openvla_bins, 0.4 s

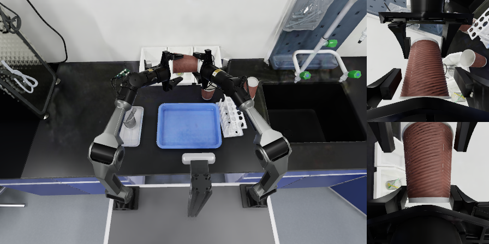R 53 -245 883, -56 -53 64, 4 -79 -61, 66. L -16 -222 855, 74 -38 55, -3 80 60, 85. Camera 1047, 0 -46 -89

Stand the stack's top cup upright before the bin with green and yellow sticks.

128 128 128 128 128 128 190 135 124 133 128 127 128 255
